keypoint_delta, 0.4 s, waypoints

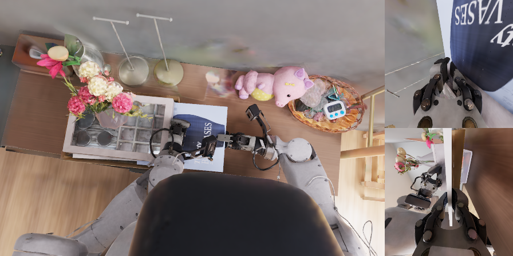R 86 953 140, -98 3 20, 3 100 -1, 8. L -37 921 182, 16 59 79, -11 81 -58, 0. Camera 1061, 0 98 18, 100 0 0

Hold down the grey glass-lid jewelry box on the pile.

R554502493499511501499494501 L500502500500500500500500500
